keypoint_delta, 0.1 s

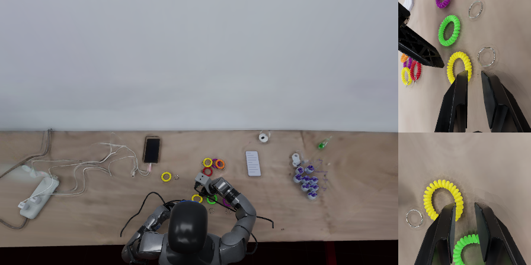R 36 1185 368, -50 87 3, 49 25 84, 19. L -16 1178 297, 73 61 31, -25 65 -72, 14. Camera 1211, 2 85 52, 100 -2 0

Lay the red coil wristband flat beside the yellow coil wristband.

R510483500498500530505497525 L477479515507493500509483502
